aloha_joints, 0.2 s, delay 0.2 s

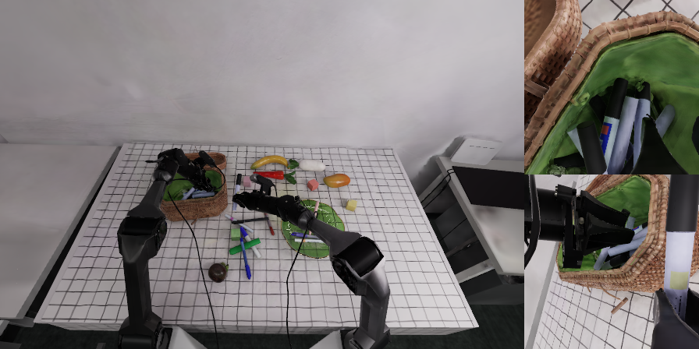R joints 33 114 -80 83 21 -37, 417 80 154, 45 74 -51, 23 -64 -73, 14. L joints 1 127 -117 -22 71 52, 503 206 113, 20 -35 -92, -75 -65 8, 31. Camera -65 10 894, 63 -2 -78, 1 -100 3
[0.009, 2.223, -2.034, -0.380, 1.241, 0.899, 0.31, 0.576, 1.994, -1.401, 1.454, 0.363, -0.654, 0.14]

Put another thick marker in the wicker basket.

[0.020, 2.087, -1.951, -0.575, 1.228, 0.638, 0.43, 0.576, 1.994, -1.401, 1.454, 0.363, -0.654, 0.00]
